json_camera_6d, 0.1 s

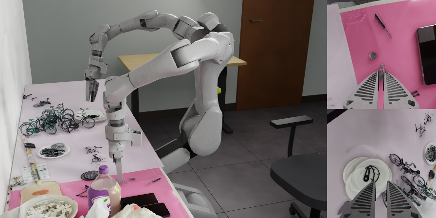R -406 -55 2159, -15 99 2, -45 -5 -89, 31. L -174 281 1553, 1 94 34, 12 33 -94, 13. Base. Camera 816, 0 -94 -34
{"right": {"position": [-0.406, -0.055, 2.159], "rotation": [0.879, 0.143, -0.455, -0.452, -0.054, -0.890], "gripper": 0.031}, "left": {"position": [-0.174, 0.281, 1.553], "rotation": [0.993, -0.051, 0.106, 0.117, 0.334, -0.935], "gripper": 0.013}, "base": [0.000, 0.000, 0.000]}

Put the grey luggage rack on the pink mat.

{"right": {"position": [-0.406, -0.055, 2.159], "rotation": [0.879, 0.143, -0.455, -0.452, -0.054, -0.890], "gripper": 0.032}, "left": {"position": [-0.176, 0.281, 1.554], "rotation": [0.992, -0.047, 0.114, 0.123, 0.337, -0.934], "gripper": 0.028}, "base": [0.000, 0.000, 0.000]}
